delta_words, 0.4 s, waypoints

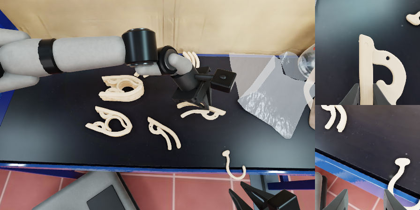R 168 473 0, -43 50 75, 89 8 45, 31. L 117 473 210, 55 77 -33, -48 -4 -88, 11. Camera 550, -3 91 41, 100 3 0

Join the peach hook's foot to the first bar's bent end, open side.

R right 11 down 7 near 2 tipnear 1 ccw 1 tipright 3 open 1 L right 5 down 13 near 3 tipaway 3 cw 1 tipleft 2 close 11
